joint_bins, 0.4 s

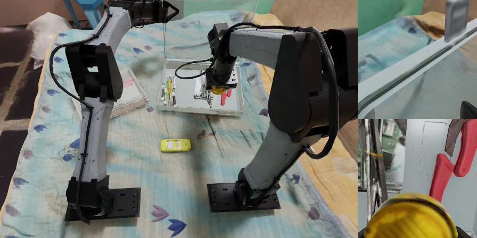R joints 9 105 75 -49 10 10, 375 -183 107, 21 -13 -97, -5 -99 13, 55. L joints -9 152 148 -19 45 6, 653 -10 250, 53 -80 -27, -79 -59 18, 61. Camera -34 -3 603, 49 -4 -87, -5 -100 1

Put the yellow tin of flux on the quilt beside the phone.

151 108 104 134 125 139 35 128 128 129 128 128 128 157
